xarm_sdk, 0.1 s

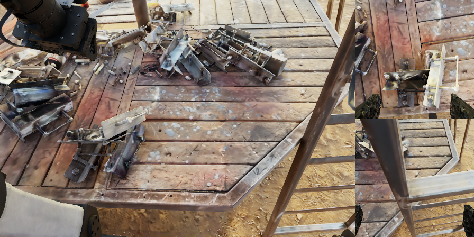R 272 -270 306, 83 2 -56, 1 -100 -2, 94. L 274 256 303, 44 4 -90, -10 -99 -9, 65. Camera -94 5 561, 64 13 -76, 12 -99 -7
right.set_servo_cartesian([271.7, -270.0, 305.9, -177.8, -56.2, -1.5])
right.set_gripper_position(850)
left.set_servo_cartesian([273.7, 256.0, 303.4, -174.3, -25.7, -8.1])
left.set_gripper_position(591)

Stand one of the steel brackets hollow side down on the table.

left.set_servo_cartesian([264.1, 245.8, 291.1, -161.9, -21.6, -16.6])
